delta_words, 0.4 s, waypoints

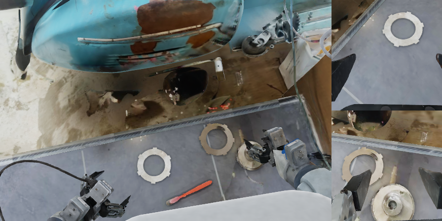R 262 1074 275, -30 73 61, 90 0 44, 64. L -136 1060 135, 42 73 53, 75 5 -66, 100. Camera 1191, 0 95 31, 100 0 0

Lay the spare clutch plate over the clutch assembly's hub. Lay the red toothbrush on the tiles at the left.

R left 17 down 34 away 7 tipnear 3 tipright 1 close 12 L right 61 down 30 near 6 tipnear 2 cw 7 tipleft 1 close 20
